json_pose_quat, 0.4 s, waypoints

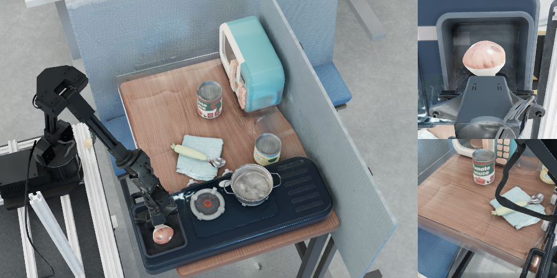R 185 -223 33, -1 -11 -99, -100 0 1, 23. Camera 143 -790 1281, 15 51 -85, 95 -30 -1
{"arm": {"position": [0.185, -0.223, 0.033], "rotation": [0.041, 0.705, -0.707, 0.037], "gripper": 0.023}}

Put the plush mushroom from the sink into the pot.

{"arm": {"position": [0.187, -0.224, 0.043], "rotation": [0.038, 0.709, -0.704, 0.037], "gripper": 0.006}}
